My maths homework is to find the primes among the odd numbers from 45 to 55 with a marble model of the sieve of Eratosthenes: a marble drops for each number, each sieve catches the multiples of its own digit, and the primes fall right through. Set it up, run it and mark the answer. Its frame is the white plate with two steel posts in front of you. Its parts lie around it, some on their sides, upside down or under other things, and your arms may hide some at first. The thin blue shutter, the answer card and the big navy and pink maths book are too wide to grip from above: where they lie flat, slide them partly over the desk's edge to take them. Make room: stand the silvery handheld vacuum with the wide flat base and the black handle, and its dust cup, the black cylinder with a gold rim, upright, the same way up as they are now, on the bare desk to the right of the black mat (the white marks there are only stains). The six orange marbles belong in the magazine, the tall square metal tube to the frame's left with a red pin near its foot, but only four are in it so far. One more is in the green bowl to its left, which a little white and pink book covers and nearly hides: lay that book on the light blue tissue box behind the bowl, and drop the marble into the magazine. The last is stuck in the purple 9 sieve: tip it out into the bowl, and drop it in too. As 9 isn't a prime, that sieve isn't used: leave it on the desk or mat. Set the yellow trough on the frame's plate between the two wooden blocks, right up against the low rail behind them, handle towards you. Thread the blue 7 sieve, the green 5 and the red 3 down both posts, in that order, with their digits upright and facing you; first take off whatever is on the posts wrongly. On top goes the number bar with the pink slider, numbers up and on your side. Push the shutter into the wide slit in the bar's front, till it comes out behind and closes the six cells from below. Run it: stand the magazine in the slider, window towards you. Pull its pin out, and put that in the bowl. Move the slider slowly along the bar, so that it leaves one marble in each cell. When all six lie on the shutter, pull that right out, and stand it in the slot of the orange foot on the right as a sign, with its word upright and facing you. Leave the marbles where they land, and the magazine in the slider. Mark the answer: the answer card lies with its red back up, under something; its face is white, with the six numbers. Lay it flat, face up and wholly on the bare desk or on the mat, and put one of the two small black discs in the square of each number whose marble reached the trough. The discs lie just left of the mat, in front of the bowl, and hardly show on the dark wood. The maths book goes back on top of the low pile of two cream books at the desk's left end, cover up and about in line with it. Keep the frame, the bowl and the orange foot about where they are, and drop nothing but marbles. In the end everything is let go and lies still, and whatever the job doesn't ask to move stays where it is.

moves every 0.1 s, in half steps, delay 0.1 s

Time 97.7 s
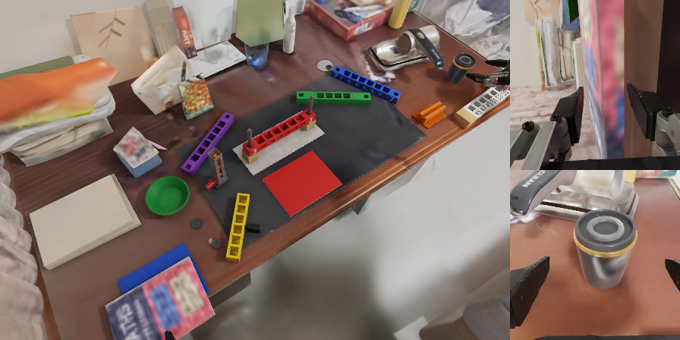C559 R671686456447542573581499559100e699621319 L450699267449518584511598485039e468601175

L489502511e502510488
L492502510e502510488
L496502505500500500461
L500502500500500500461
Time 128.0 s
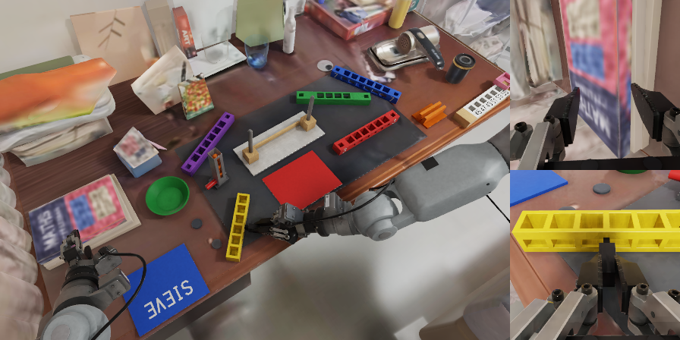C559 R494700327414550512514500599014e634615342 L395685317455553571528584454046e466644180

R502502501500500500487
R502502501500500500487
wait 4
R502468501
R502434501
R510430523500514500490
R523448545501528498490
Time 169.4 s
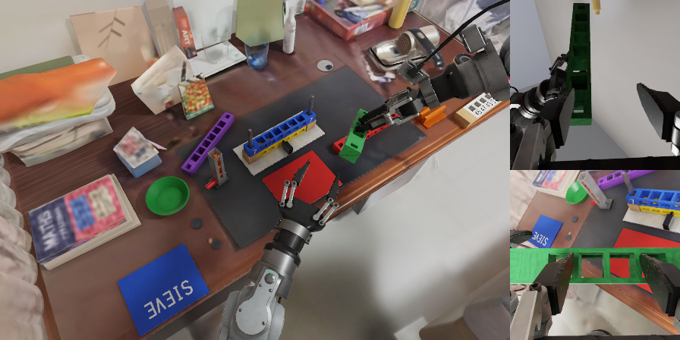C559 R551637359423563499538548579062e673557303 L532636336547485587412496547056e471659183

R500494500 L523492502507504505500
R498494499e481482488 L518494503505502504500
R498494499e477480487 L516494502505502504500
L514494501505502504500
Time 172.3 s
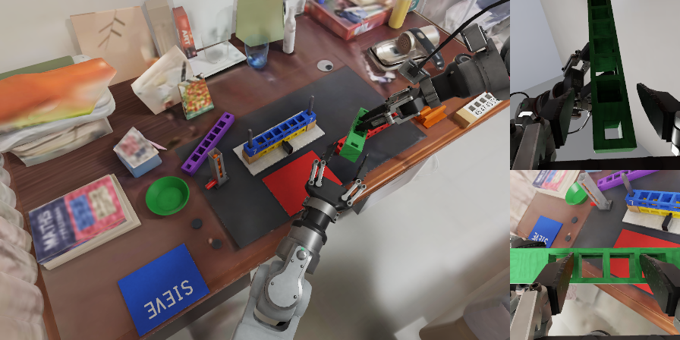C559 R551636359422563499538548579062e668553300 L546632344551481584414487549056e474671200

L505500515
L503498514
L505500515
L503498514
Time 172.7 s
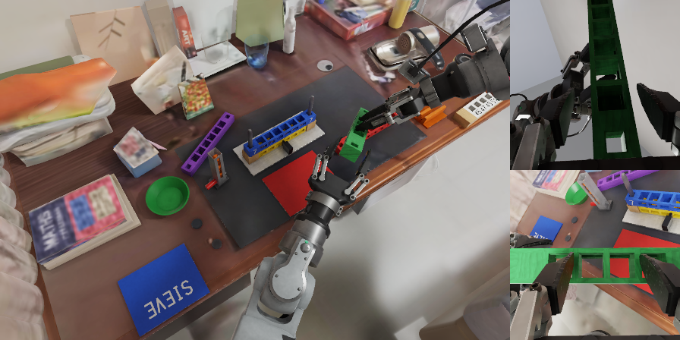C559 R551636359422563499538548579062e668553300 L548631347551481584414487549056e475673203

L501500509499500497460
L496502505499500497460
L497504503500500500460
L500502500500500500469
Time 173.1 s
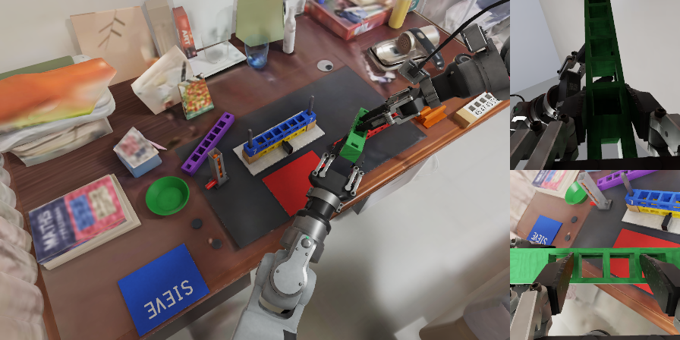C559 R551636359423563499538548579062e668553300 L548631348550480584414488549032e475674205

L500502500500500500469
L500502500500500500469
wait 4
R500500500500500500514
R500500500500500500512
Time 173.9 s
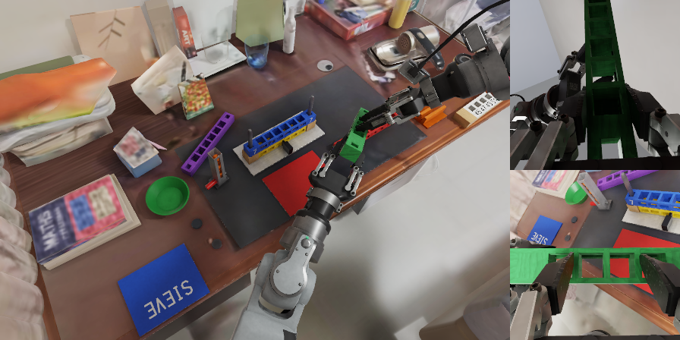C559 R551636359423563499538548579062e668553300 L548631348550480584414487549032e475674205

R500500500500500500511
hold
hold
R502504501
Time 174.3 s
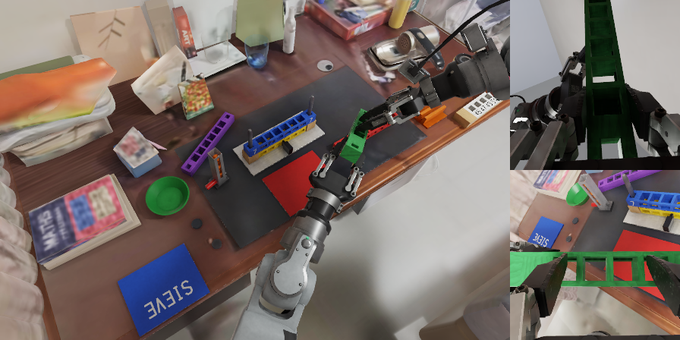C559 R551636359422563499538548579073e669553299 L548632348550481584414488549032e475674205

R502504501
R525484501
R549464502
R560450506
R560450506e524486456
R536470506e496478466 L482514519489506502490
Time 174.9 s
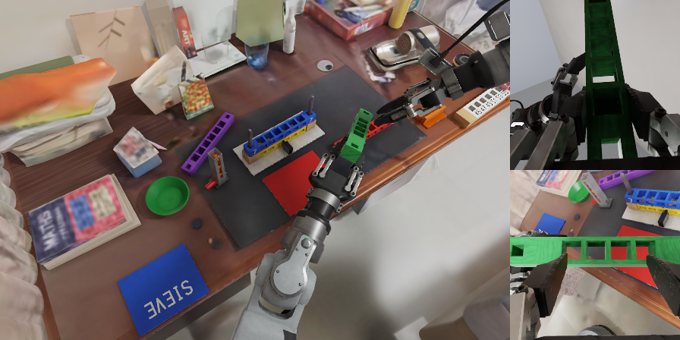C559 R559629358422563498537548579073e674553295 L548632348550480584414488549032e475673205

R516492508 L464528537476512506490
R505504504 L457518539483506506490
R503502503e472482489 L455516538483504506490
Re465478486 L458530542474510507490
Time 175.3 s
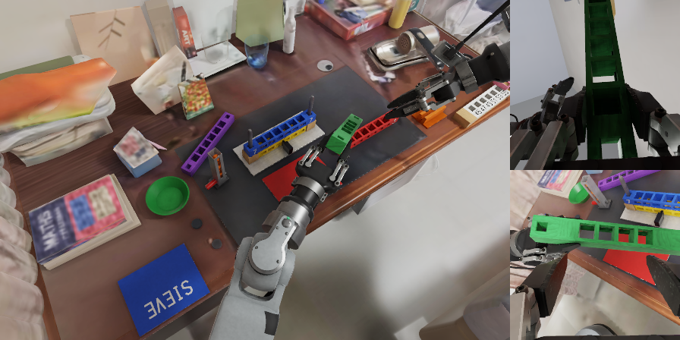C559 R562627359422563499537548579073e673550291 L543636354556493582417492556032e472670210

R505502504 L460520536481506505490
R503500503 L459518540481506505490
L463532541474510507490
Re474486490 L461518539481504505490
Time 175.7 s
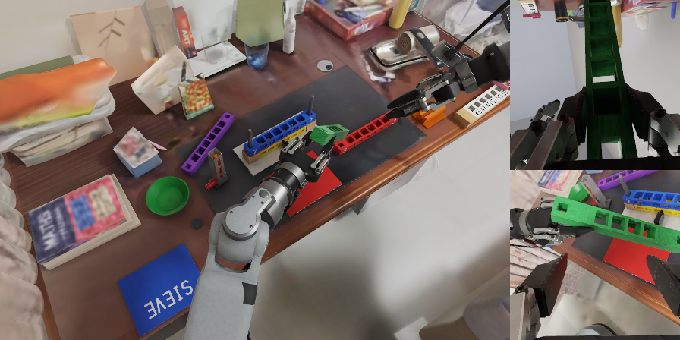C559 R562627359422563499538548579073e668547289 L536642361562509578422498562032e470664218

Re468484488 L459520540481504505490
R505504504 L460532542476508508490
R505502504 L459522540481504505490e485446544
L478508519463490468490e494474521
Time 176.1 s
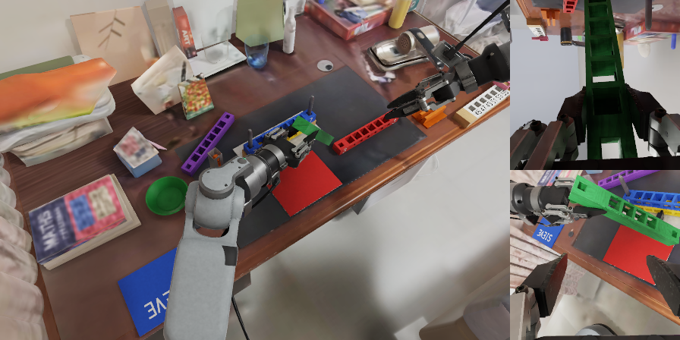C559 R562627359422563499538548579073e665545288 L529646368565523573425505566032e468658228

Re479490492 L492506503439478436490
Re476490491 L499506502430474426490
L500504500430472426490e475438488
L492512499422470420490e475440486
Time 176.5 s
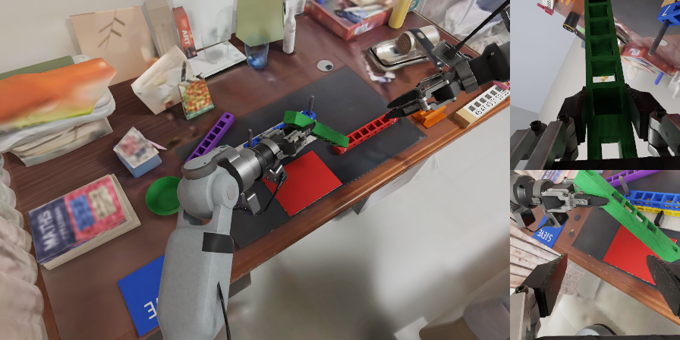C559 R562627359422563499538548580073e662544287 L528646370565523572431556545032e467653230

L494516498411468410490e483456489
L495518496404466400490e488466493
Re482494495 L498518493396464393490e492478493
Re481492495 L500520489390464386490e496490494
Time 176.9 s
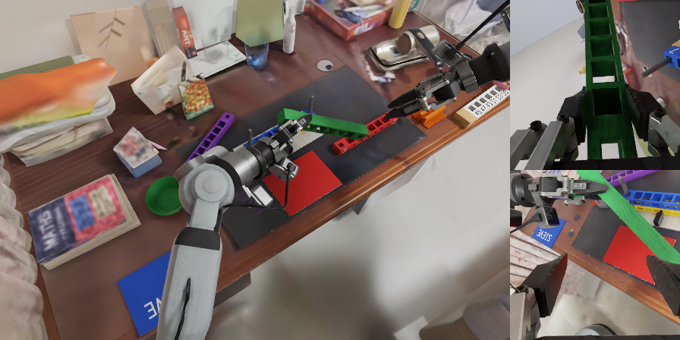C559 R562627359422563499538548579073e662544287 L527645371564522574462592505032e464647229

L506522485387466383490
L509522482387468381490
L512518481392470385490
L511516483402470393490e510534497
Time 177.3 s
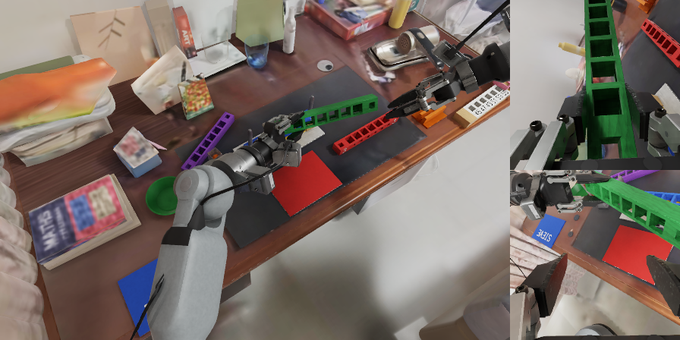C559 R562627359423563499538548579073e659543286 L526646371563524574528581449032e464646229

L509508488416472407490e515544499
L491516512446488456490
L467526536467504496490
L460518538481504505490
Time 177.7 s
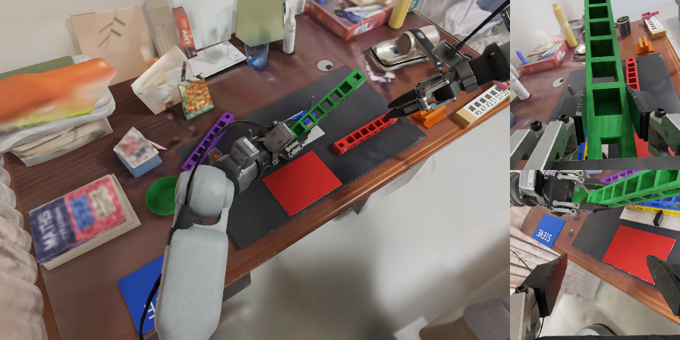C559 R562627359423563499538548579073e659543286 L526650371566531568564524427032e466650232

L457518539480502507490
L456532541473506509490
L462520537480504507490
L458520537482500508490
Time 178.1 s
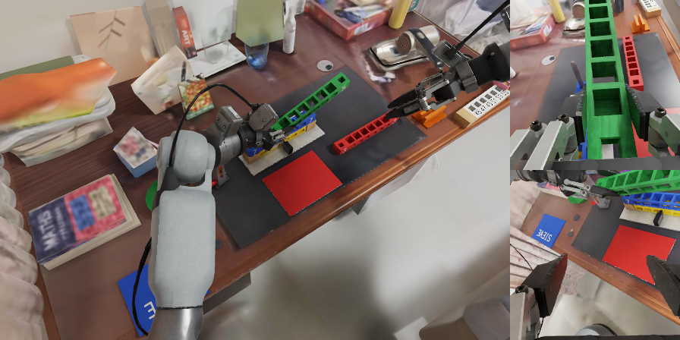C559 R562627359423563499538548579073e659543286 L519654378567545559560515421032e469642245

L458528535477502508490
L462524537478502507490
L472512523488500504490
L476512518492500503490
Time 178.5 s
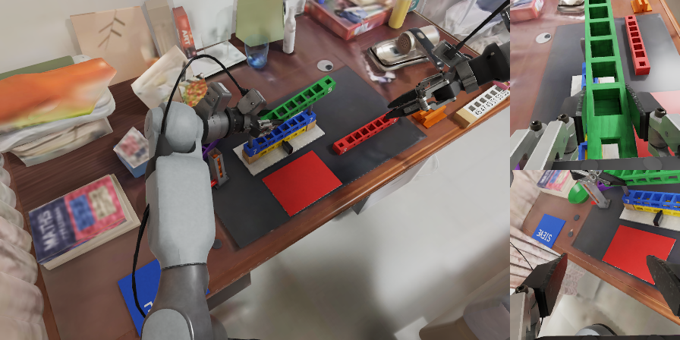C559 R562627359423563499538548579073e659543286 L512658384566555551558507419032e474634258

L479514515490502505490
L483512517490500505490
L482508514492500503490
L483510511492500503490
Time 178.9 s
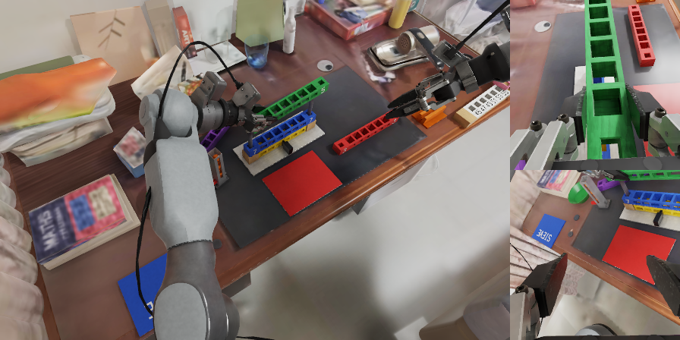C559 R562627359423563499538548579073e659543286 L509660387565560547556504418032e479630265

L485510511493500502490
L487508510495500502490
L486510509495500502490e524472527
Re491496496 L489508506493500502490e526470527
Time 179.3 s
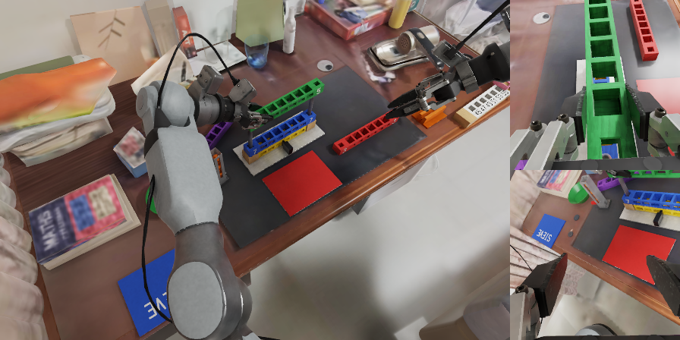C559 R562627359423563499538548579073e659543286 L507662390565562544556501417032e484626270

Re491496496 L488508504494498504490
L493502502
hold
hold
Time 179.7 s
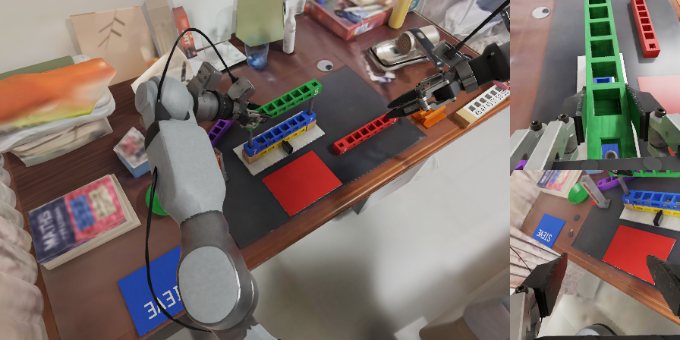C559 R562627359423563499538548579073e658543286 L506663390563564543556500417032e486623273

hold
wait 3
L501512498
L503522497501502498490
L504528495
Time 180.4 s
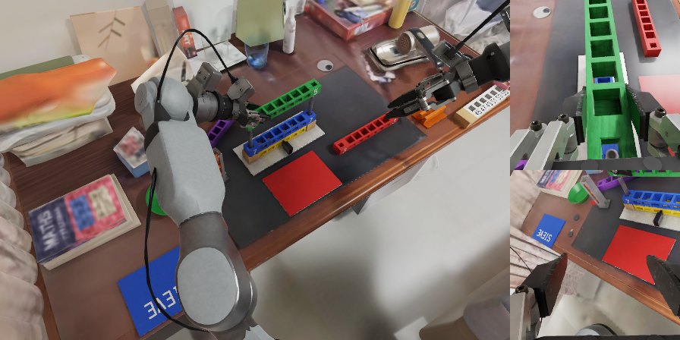C559 R562627359423563499538548579073e658543286 L506663390563564543556500417032e486623273

L503524497
L503520499
L500518500
L500520500
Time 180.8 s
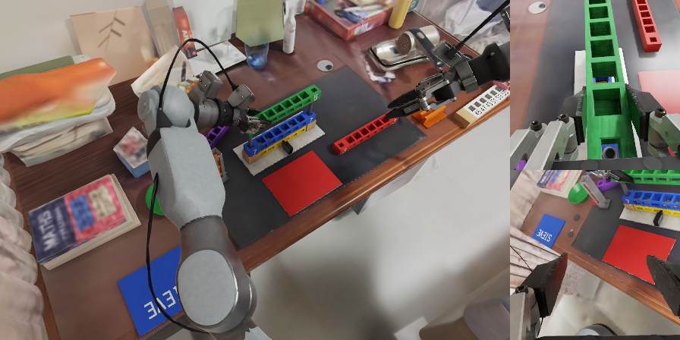C559 R562627359423563499538548579073e658543286 L506668390564564543556500417032e486626272

L500520500
L502534501
L502546501e499512497
L503534499e497506497
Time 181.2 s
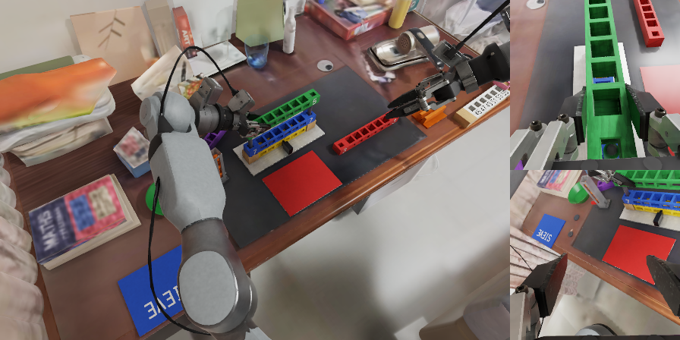C559 R562627359423563499538548579073e658543286 L506672390564563543556500417032e486628272

L499536497
L501532498
L500536500
L503524499
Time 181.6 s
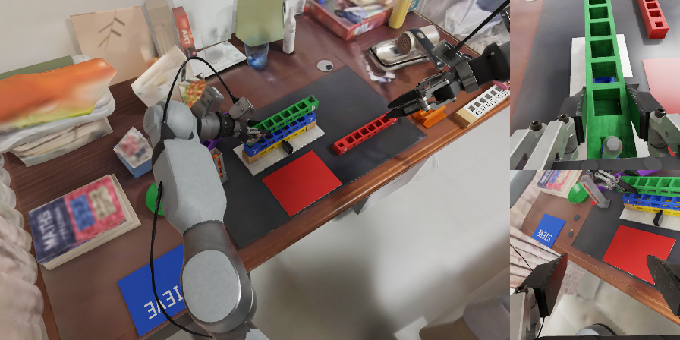C559 R562627359423563499538548579073e658543286 L506678390564564543556500417032e486629272

L502518501
L500518500
L501520498
L501520498
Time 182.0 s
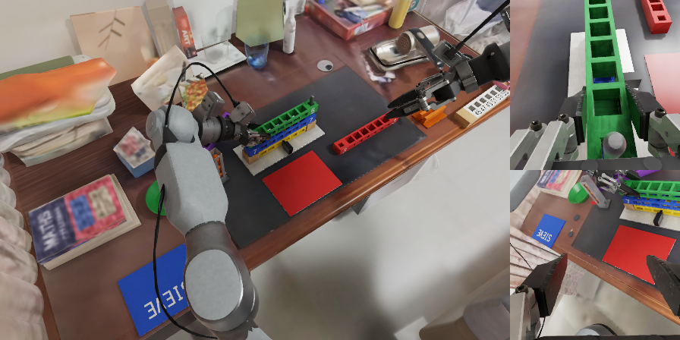C559 R562627359423563499538548579073e658543286 L506682390564564543556500417032e487631273

L501520498
L500520500
L500516500
L500508500
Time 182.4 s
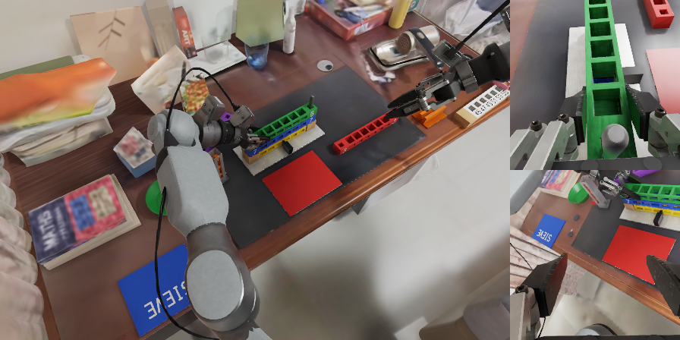C559 R562627359423563499538548579073e658543286 L506684390564563543556500417032e487632273

L501506498e497494497
L501506498e495494496
L499506497
L501506498
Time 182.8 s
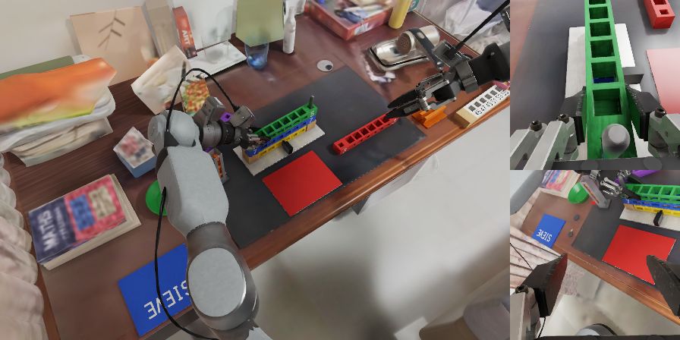C559 R562627359423563499538548579073e658543286 L506685390565563543556500417032e487631273

L501506498
L501506498
L501506498
L501504498
L501504498
L501504498
L501504498
L501504498
R523512513501502496500 L501504498499500502520
R547524529504504495500 L501504498499500502520
R560530538504506495500 L500504500500500500518
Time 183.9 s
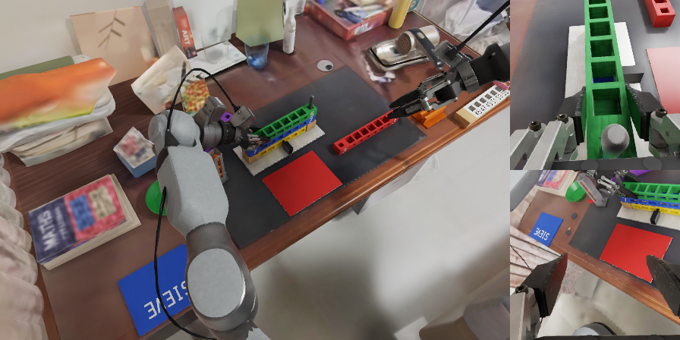C559 R565628361423564500539546580073e659543286 L506685390564564543556500417039e487631273

R538520523501506496500 L499500502500500500506
R536520525501506496500 L484484492
R547526529502504494500 L471468480
R561532537503506493500 L457456477
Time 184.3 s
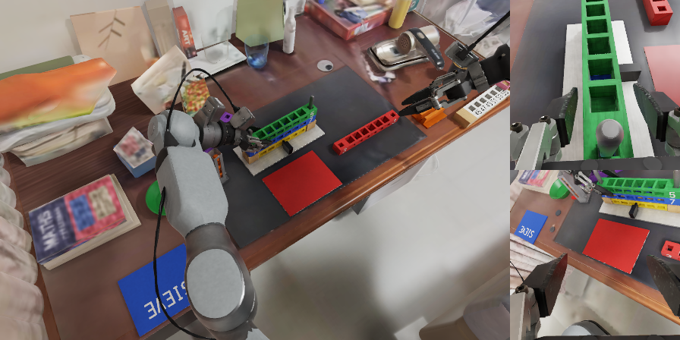C559 R574633366426567504543543579073e661544288 L505684388564564542555499417050e486631272

R537520525501506496500 L473470485
R537518525503506497500 L500462496501500498506
R548526531504506495500 L514448497501500498506
R560532538503506493500 L516430498503502499505
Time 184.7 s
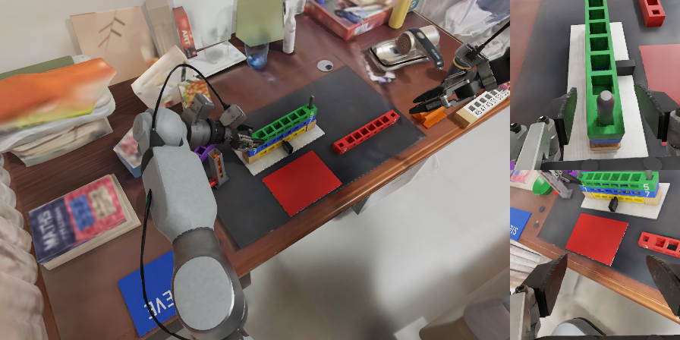C559 R583638372428569508548540578073e663546289 L501678385564564542556499417053e482628269

R538520523502504494500 L511450500
R537520525501504496500 L531460503
R549526530504506495500 L547462505
R560532538505508493500 L562450507e491470490
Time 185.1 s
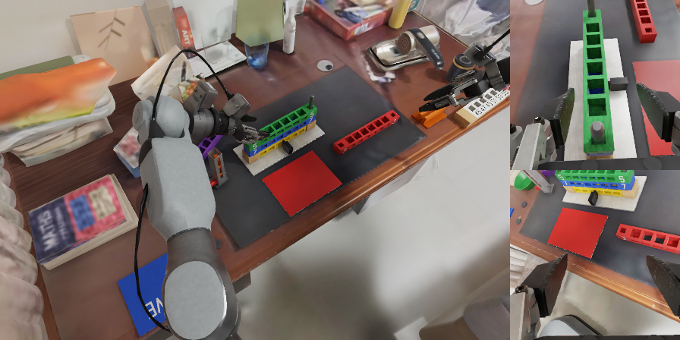C559 R592643378431572512551537578073e665547292 L505669386564564542556499417056e480624267

R538520523501504496500 L541464505e496472494
R537520525501504496500 L538482502
R550526532504506495500 L552486505
R561532537505508493500e528520515 L573478505
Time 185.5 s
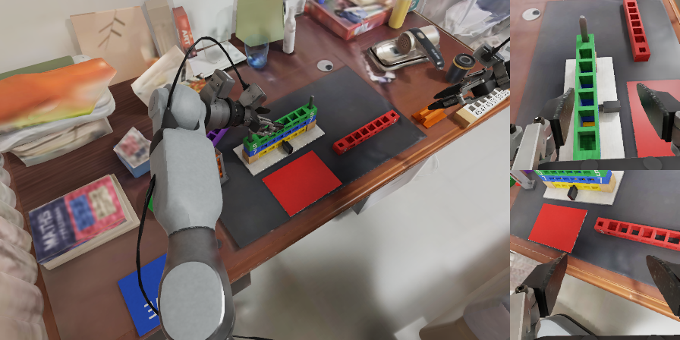C559 R601648384434573516555533576073e667549294 L514664387564564543556499417056e479620265

R540522524501504496500e524516511 L551480502
R536518523501504496500 L548488504502504501500
R548524531502506494500 L557496507
R561532537503508493500 L576496508
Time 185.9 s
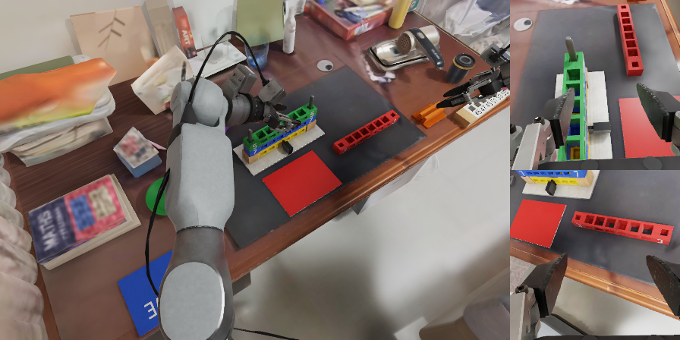C559 R610652389437575520559530575073e670552297 L524662388564564542556500417056e479620265

R540522524502504494500 L554496504
R537520525503504497500e522518511 L551504502
R548526531504504495500e527522513 L557512507
R558532538504506495500 L575518506
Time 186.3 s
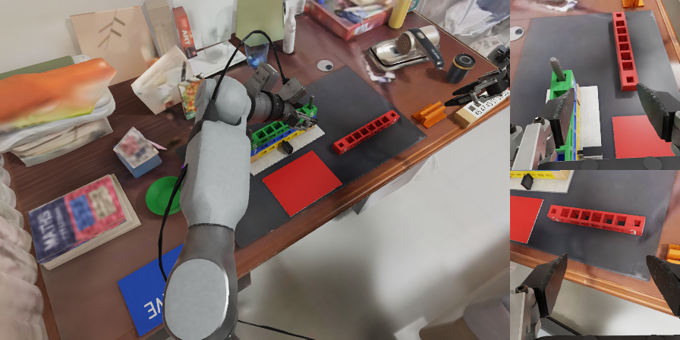C559 R620658395441577523563526573073e673555299 L535663389564565542555500417056e480621267

R537518525503504497500 L552510503
R540520524502506494500 L544518502
R548524531503506493500 L547528505
R561532537505506493500 L565538504
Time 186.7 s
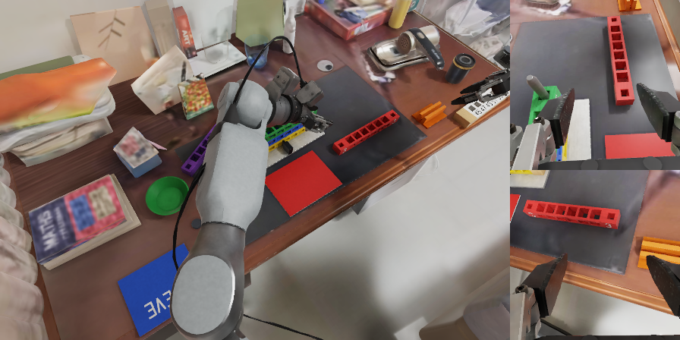C559 R629662401444578527566522572073e676558302 L545667390564564542555500417056e482624268

R540522524503504497500e519520512 L547522501
R540522524501506496500e520520510 L536528501
R545524533504506495500 L534540507500502500500e513512511
R558530538505506493500 L546556503e518518515
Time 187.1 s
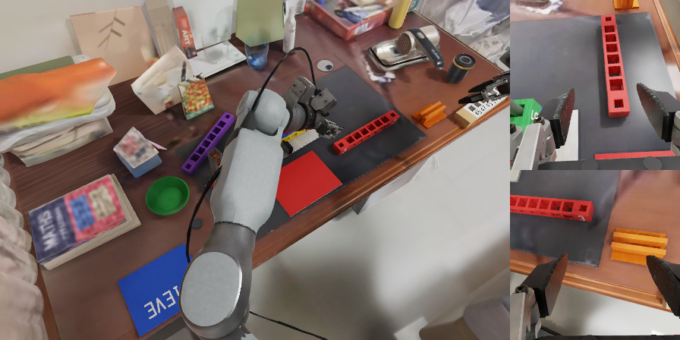C559 R638667407448579531569518570073e678562305 L553674391564564542555500416056e484627270

R538520523501504496500 L527538502
R540520524501504496500 L514542501
R548526531504506495500 L518552505
R561532537505508493500 L521570502
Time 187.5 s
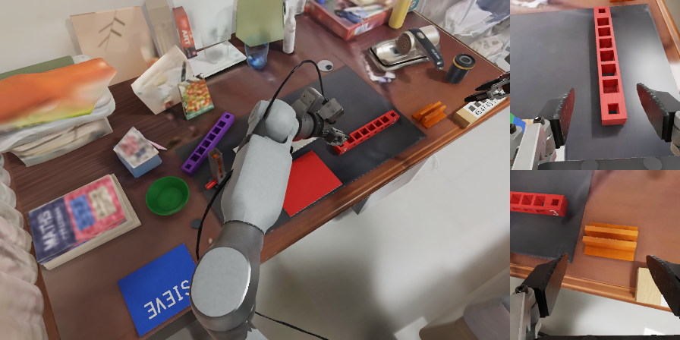C559 R647672413451580535572515568073e680566308 L559683391564564541554500416056e486631272

R541522522502504494500 L513548501
R540520524502504494500e517524511 L504516501
R548524531504506495500e521532512 L499498504
R558530538504508495500 L499496504
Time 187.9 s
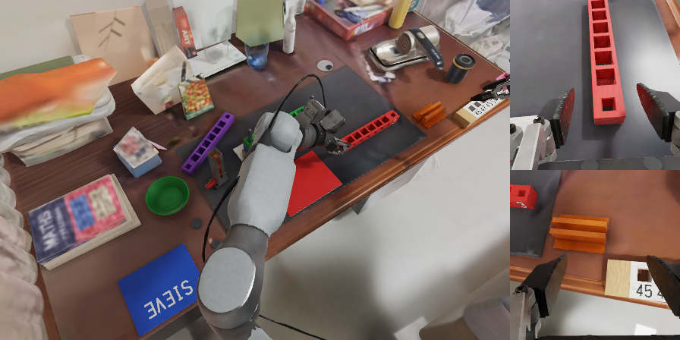C559 R656677418456581538575510565073e682571311 L561691391565565540553499415056e488635273

R537518525 L499496504
R537518525504504495500 L499496504
R545524533504504495500 L499496504
R555532534502506494500 L499496504
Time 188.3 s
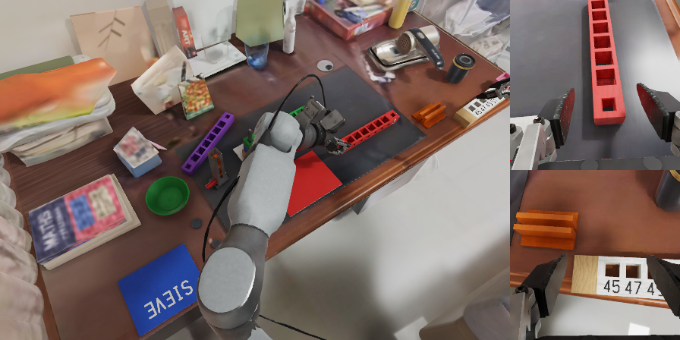C559 R665681424460582542578506563073e684576314 L561691391565565540553500416056e488635273

R539520526501504496500 L499496504
R530514522503504497500e512522507 Le501488503
R527512519e513522505 Le499486502
R526514516503502497500
